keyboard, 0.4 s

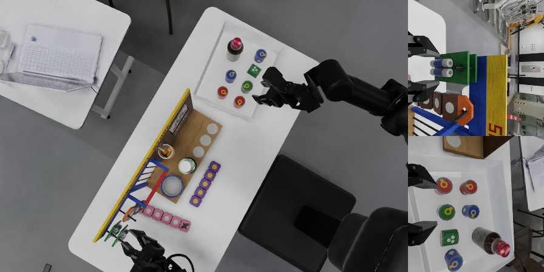R 214 1013 267, -48 82 32, 55 0 84, 54. L -240 924 -249, -77 45 46, 51 -1 86, 40. Camera 1151, 0 100 9, 100 0 0

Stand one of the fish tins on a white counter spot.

R> a12 f11 s1 q21 l1 x1 L> d35 r1 s20
